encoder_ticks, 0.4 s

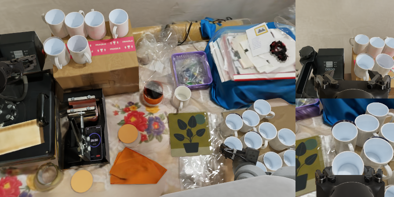R joints 29 6 -124 131 101 27 55, 292 -378 75, 53 -23 -82, -40 -92 0, 76. L joints 97 25 -70 -107 -127 32 -33, 604 332 463, 77 -4 -64, -6 -100 0, 89. Camera 110 17 1087, 42 -7 -91, -18 -98 0
2376,2120,637,3538,3198,2353,2676,76,3148,2331,1254,835,599,2417,1672,89

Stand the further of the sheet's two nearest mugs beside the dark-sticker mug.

2408,2054,648,3566,3181,2283,2685,60,3148,2331,1254,835,599,2417,1672,89
